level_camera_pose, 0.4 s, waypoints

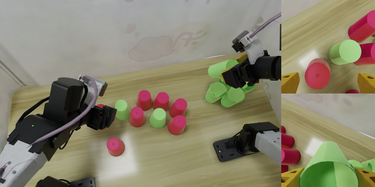R 270 515 297, -44 78 44, 76 6 65, 58. L -125 582 199, 33 81 49, 91 -12 -40, 69. Camera 713, 0 92 38, 100 0 0
R568629324456578544576506565058 L469645300533581549591488460069

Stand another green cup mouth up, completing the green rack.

R595632311491598517576496565048 L464648297524583551590500457070
